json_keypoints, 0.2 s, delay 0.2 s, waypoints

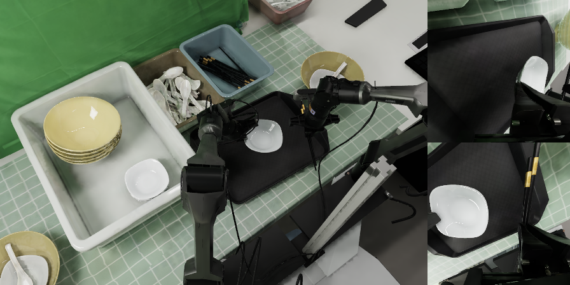R 184 -211 102, 3 -3 -100, -50 -86 1, 10. L 300 -46 74, 0 -52 -85, -38 -79 48, 3. Camera -155 372 1073, 42 -28 -86, -56 -83 0
{"right": {"points": [180.2, -207.2, 222.0, 191.9, -197.9, 101.9, 176.6, -224.0, 102.3]}, "left": {"points": [300.6, 16.4, 176.9, 296.0, -55.4, 80.1, 304.8, -36.8, 68.8]}}

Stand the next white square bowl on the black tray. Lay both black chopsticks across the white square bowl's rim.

{"right": {"points": [181.2, -207.5, 221.7, 189.9, -202.0, 101.7, 180.0, -219.4, 101.9]}, "left": {"points": [298.3, 12.7, 154.7, 296.3, -58.3, 57.5, 303.6, -42.4, 47.8]}}
